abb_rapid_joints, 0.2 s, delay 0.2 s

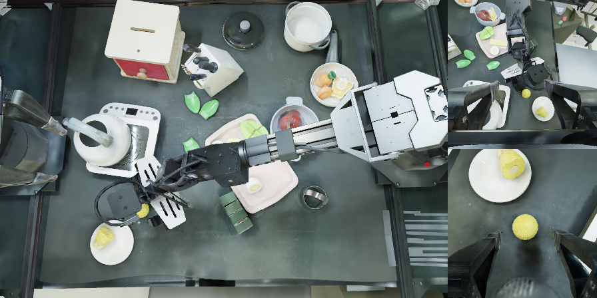R joints 7 40 -15 27 27 -39, -133 167 49, -30 60 -74, 89 45 0, 58. L joints -17 -45 29 4 63 -22, -64 219 322, -15 -67 -73, -98 2 19, 59. Camera -141 -11 708, 20 -1 -98, -2 -100 1
T_ROB_R: MoveAbsJ [7.2,39.7,-15.4,27.2,26.5,-38.7], vmax, fine, tool0;
T_ROB_R: g_MoveTo 58.0;
T_ROB_L: MoveAbsJ [-17.2,-44.8,28.6,4.1,63.0,-21.5], vmax, fine, tool0;
T_ROB_L: g_MoveTo 59.0;

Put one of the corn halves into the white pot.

T_ROB_R: MoveAbsJ [7.7,45.2,-19.8,26.4,25.5,-38.2], vmax, fine, tool0;
T_ROB_R: g_MoveTo 59.0;
